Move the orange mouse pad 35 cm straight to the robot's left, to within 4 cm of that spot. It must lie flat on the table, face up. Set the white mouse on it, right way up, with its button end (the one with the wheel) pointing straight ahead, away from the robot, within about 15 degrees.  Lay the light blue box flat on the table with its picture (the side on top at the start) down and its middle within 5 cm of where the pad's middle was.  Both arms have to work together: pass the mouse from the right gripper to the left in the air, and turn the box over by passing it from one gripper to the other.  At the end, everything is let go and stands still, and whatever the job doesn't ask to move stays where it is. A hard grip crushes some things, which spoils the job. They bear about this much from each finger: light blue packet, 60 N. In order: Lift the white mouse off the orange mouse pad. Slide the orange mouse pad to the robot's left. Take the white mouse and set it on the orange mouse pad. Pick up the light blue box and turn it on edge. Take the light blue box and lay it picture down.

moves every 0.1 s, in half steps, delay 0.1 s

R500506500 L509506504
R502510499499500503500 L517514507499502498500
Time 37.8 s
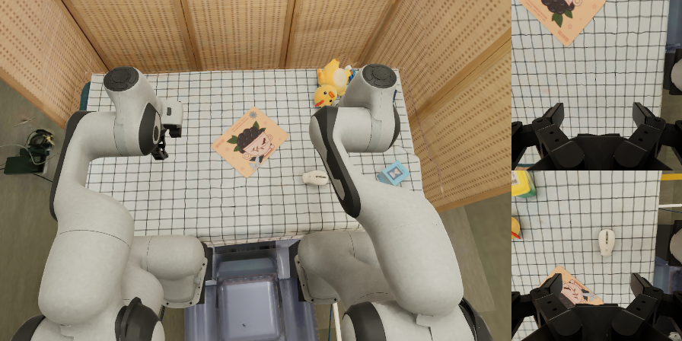C572 R563711346499600504500504400085e564631223 L438713342501600503502502400085e440630222

R503526496501500506500 L538530517497506499500
R504540496500500509500 L558550527494508496500
R504540496498500510500 L559552524494508496500
R505550493497498513500 L566562530491508496500
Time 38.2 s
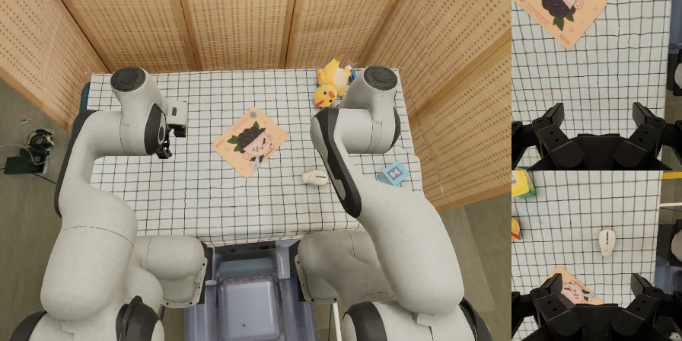C572 R564714345497600504499504400085e564631224 L443715344500600503498503400085e440629224

R504556494498498514500 L570566532491508496500
R504564494499498516500 L576570536490508494500
R500554496498498514500 L559554529491504496500
R502558495498498514500 L562554530491504496500
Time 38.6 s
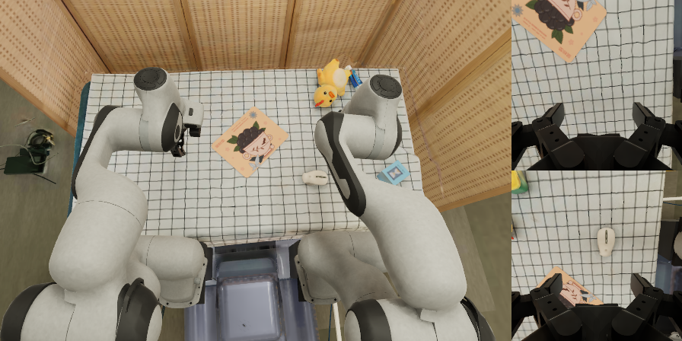C572 R565719344493600504499504400085e565630224 L451722348501600501493501400085e439626232

R502562495499498516500 L564554535491506496500
R502570495498498519500 L575558539490506494500
R502558495498498514500 L560548531491504496500
R502560495496498515500 L563552533490504494500
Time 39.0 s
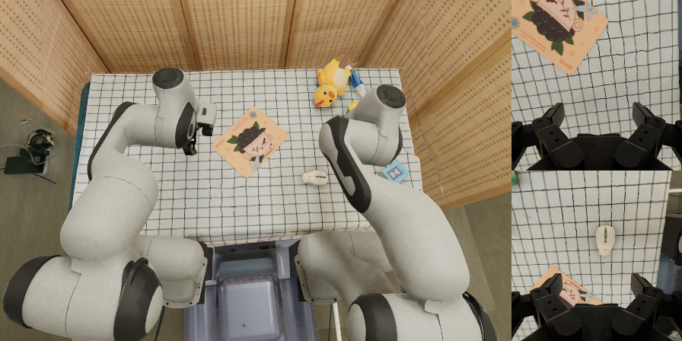C572 R567728343486599503499503400085e566629226 L460730352502600498489499401085e440623242

R500564496497498517500 L567556536490506494500
R500572496498498519500 L576562540490508494500
R500558496498498514500 L563550531493506495500
R500562496498498514500 L565554532491506496500
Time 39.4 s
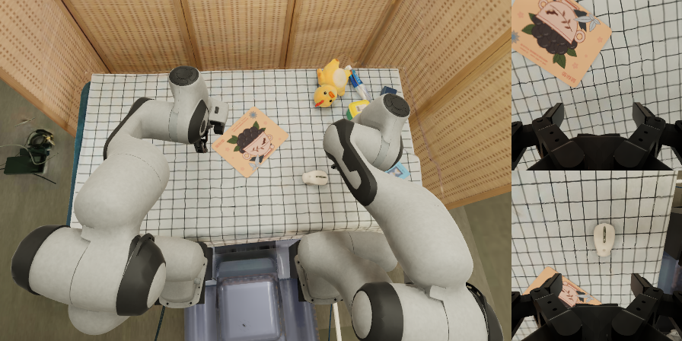C572 R568735342480598503498503400085e568628230 L467735355503600496485497401085e441622251

R498564496499498516500 L569556535491506496500
R500570496498498519500 L577562538490506494500
R500558496498498514500 L563550531493504495500
R502562495498498514500 L565556532491504496500
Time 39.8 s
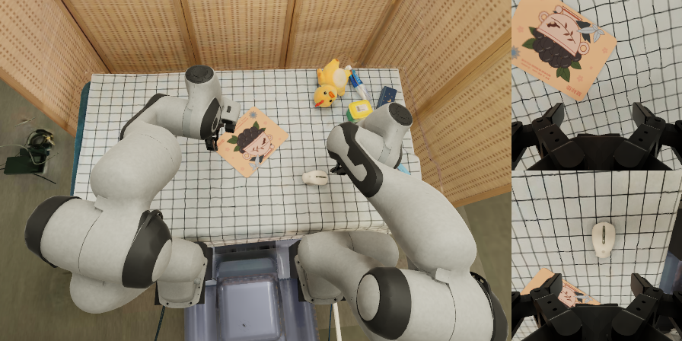C572 R569743341473596503498503400085e570626236 L476743360504600494479495402085e443622263

R502564495498498514500 L568558533491504496500
R502572495497498517500 L577564538490506494500
R502560495497498513500 L562552530493504495500
R504562494497498513500 L565556532491504496500
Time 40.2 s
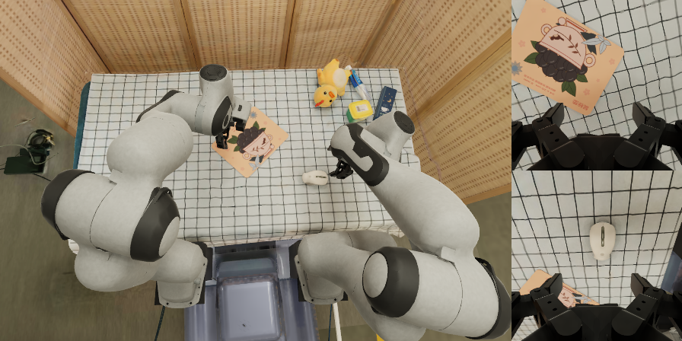C572 R569751341466594503498502400085e572624243 L484749363505599491475493403085e445624274

R504566494497498513500 L569560535491504496500
R505572493498498514500 L577564538491506496500
R507560492498498510500 L563554531494504496500
R510562493497498508500 L565558532492506497500
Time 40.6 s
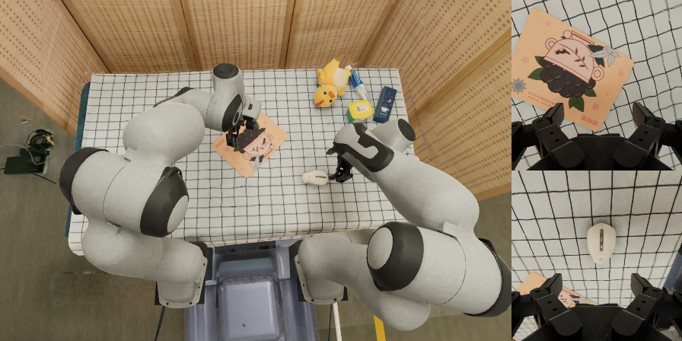C572 R570758340459591503498502400085e574623251 L493756367507599488472491405085e448627284

R509560496496498511500 L566562534492506497500
R508560498496498511500 L567562536492508497500
R511550499496498506500 L556554532495506498500
R513546500497498504500 L551552530496506500500
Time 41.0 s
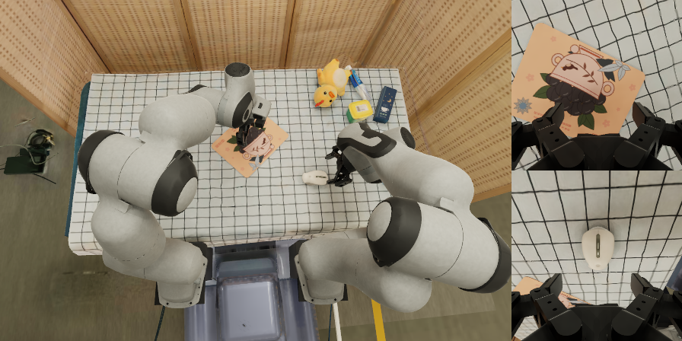C572 R570765338454589502498502400085e575623261 L502762371509599485468489406085e451631293

R512540501 L543546528496506500500
R510534502499498503500 L538542526496506502500
R510530502499498503500 L532538524498506501500
R508526503 L526534521499506503500
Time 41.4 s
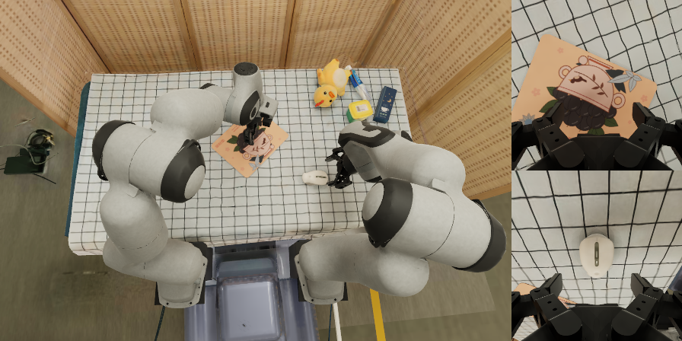C572 R571769338452588502498501400085e574623268 L507767373510598483466488407085e453635300

R507524501497498504500 L521530519
R505520502 L514526515
R503518501 L513524513
R502516499 L513524513499504503500
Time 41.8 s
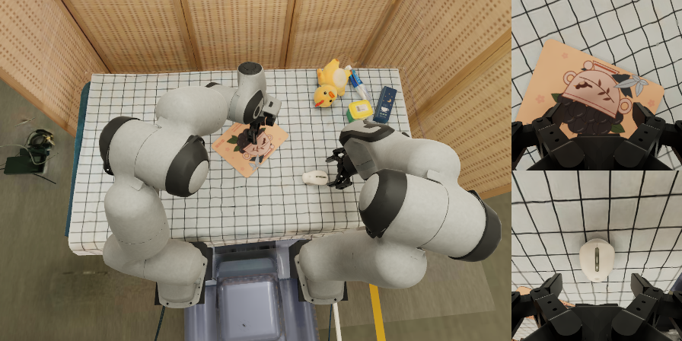C572 R572771338452588502498501400085e573623271 L509768375510598483465487407085e455637302

R500516500 L515526513
R500516500498498505500 L516526514
R500514500 L513524512
R502512499 L509522509
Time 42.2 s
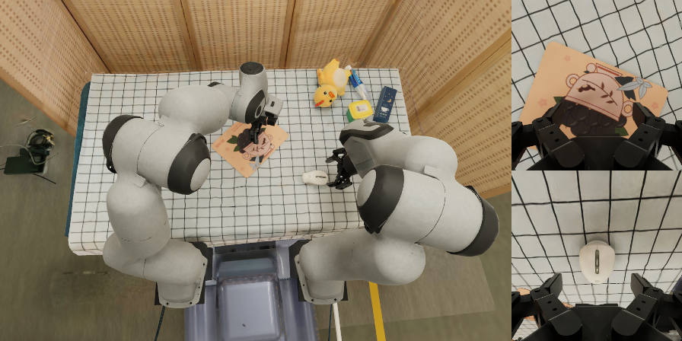C572 R572772338452587502498501400085e573623273 L511770375510598483464487407085e455638304

R500510500 L505518506
R500508500 L504516507
R497508499 L503514505
R497508499 L501514506
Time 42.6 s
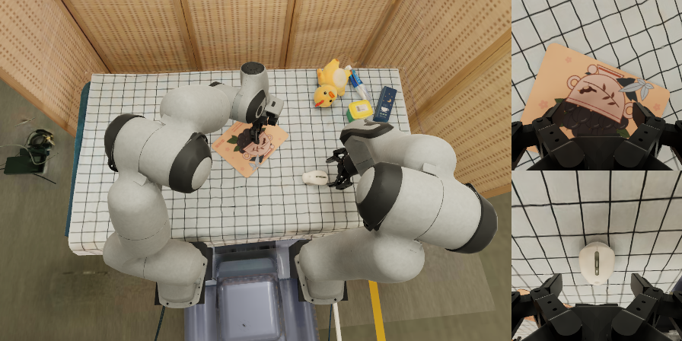C572 R572772338451587502498501400085e572623274 L512770376510598482464487408085e455638304

R497508499 L503516505
R497508499 L503516505
R497508499 L503516505
R500508500 L501516506
R502506499 L501516506
R503504501 L503514505
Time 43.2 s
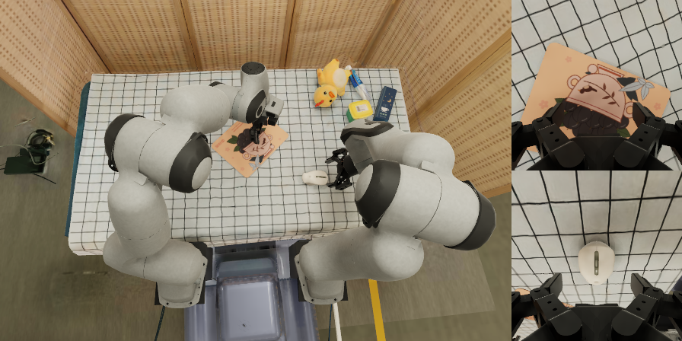C572 R572773338450587501499501400085e572624275 L512770376510598482464487408085e456639305

L503512505
L503510505
L504508503
L503506501
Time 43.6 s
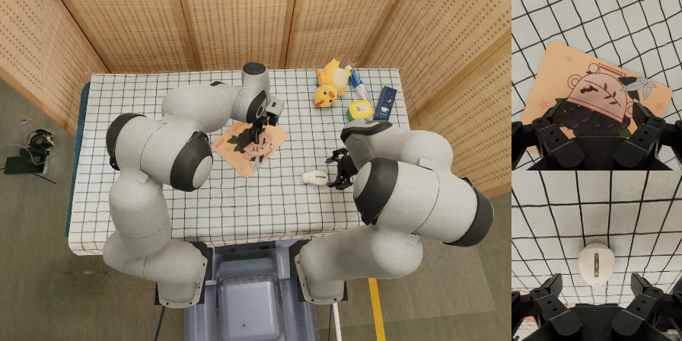C572 R572773338450587501499500400085e572624277 L512772376509598482463487408085e456639306

hold
hold
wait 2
R496508500 L507502496498500501500
R496516500 L517504489
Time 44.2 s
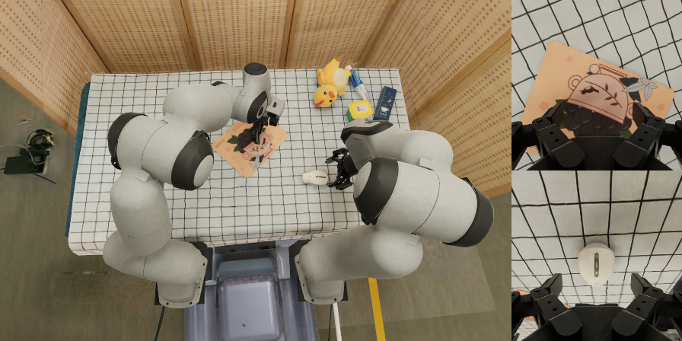C572 R572773338450586501499500400085e571624277 L512772376508598482464487408085e457640306

R493532499 L542514477493500504500
R492548497 L563520464490502503500
R495546498 L557520467490502503500
R498546496496498496500 L564524466488502504500
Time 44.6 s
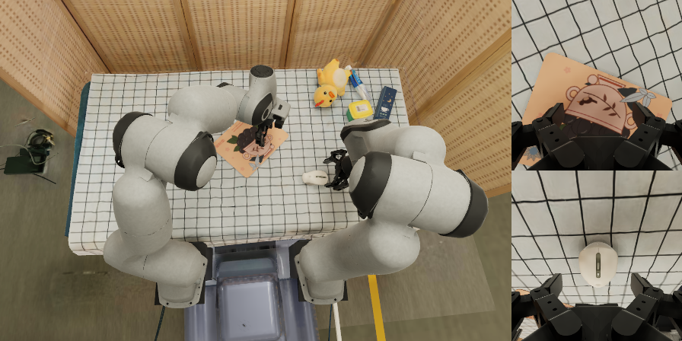C572 R570777339448585503498502400085e570625282 L519774372508598480463484408085e459642307

R499544498496498496500 L564524463489500505500
R498540501 L570526461487500506500
R500536500 L578528459487500504500
R499530498 L580528458487500504500
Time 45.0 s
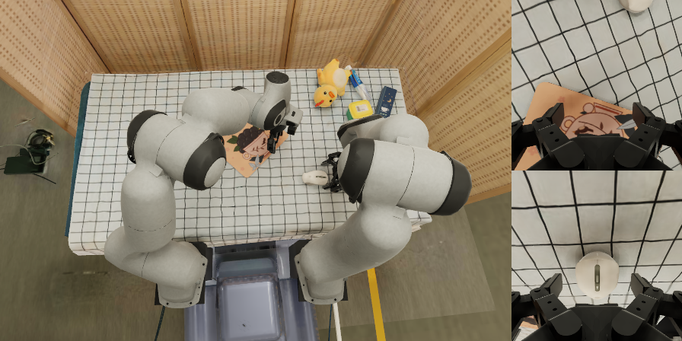C572 R570783339449586502498501400085e567627290 L530778366505597475464479409085e464645309

R499524498 L572526464487500504500
R499516498 L551536481490500503500
R499508498 L537544497492500502500
R499504498 L518542509
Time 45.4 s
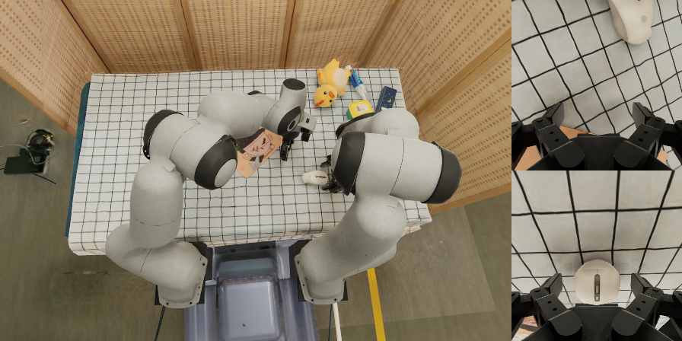C572 R570785338450586501499500400085e565629294 L539782361504596471464475410085e469650312

L508536516
L504526518
L504518518
R497502499500500500460 L503514514
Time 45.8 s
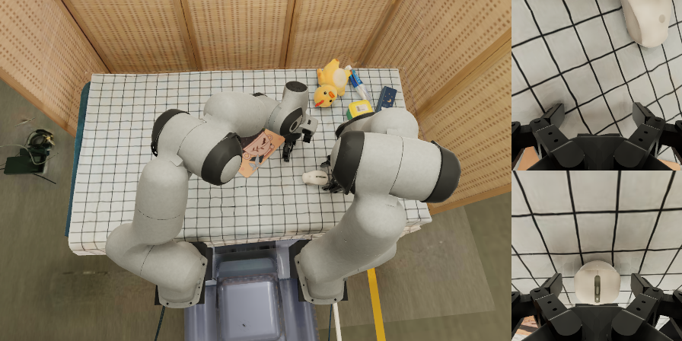C572 R570785338450586501499500400085e565629294 L541788363504595470465473410085e471655315

R497502499500500500460 L500514513
R499502498499502498460 L495512512
R504502498499502498460 L490508512
R504502498499502498460 L480506514
